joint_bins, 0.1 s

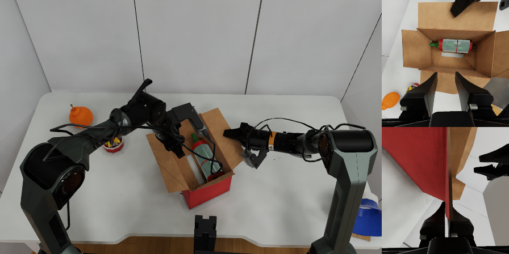R joints 2 117 -53 -76 -62 -77, 396 -95 138, 38 88 -29, -17 37 91, 3. L joints -33 100 -77 -1 52 27, 332 66 190, 26 -22 -94, -87 -48 -13, 40. Camera -235 9 980, 62 1 -79, 2 -100 0

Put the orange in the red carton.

128 128 128 128 128 128 0 134 126 130 129 128 124 102
